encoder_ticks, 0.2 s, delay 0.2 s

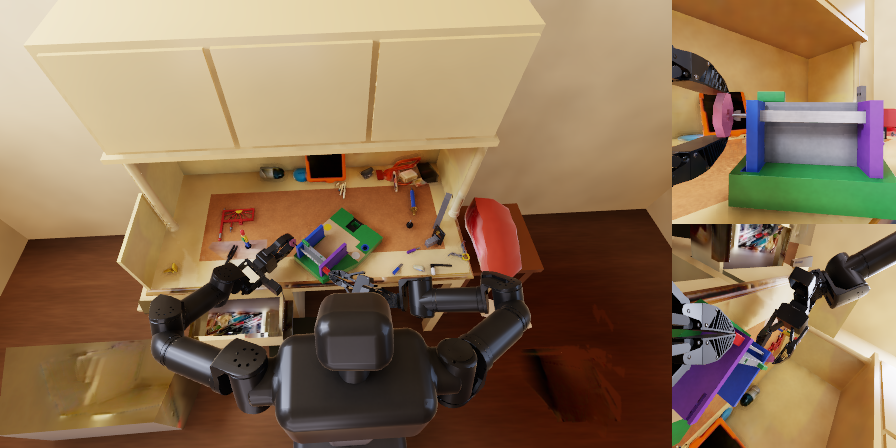R joints 113 -126 -72 -120 -27 -4 -22, 394 33 88, 52 83 -17, 78 -39 50, 0. L joints -66 64 -100 -88 -23 -13 36, 545 184 89, 69 -72 0, 0 0 -100, 47. Camera -165 36 1249, 55 -2 -83, -5 -100 -1
3335,619,1232,679,1742,2005,1795,0,1295,2771,913,1045,1781,1902,2462,47

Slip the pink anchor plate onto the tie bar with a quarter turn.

3335,619,1231,679,1742,2005,1795,0,1298,2772,912,1035,1779,1906,2463,3
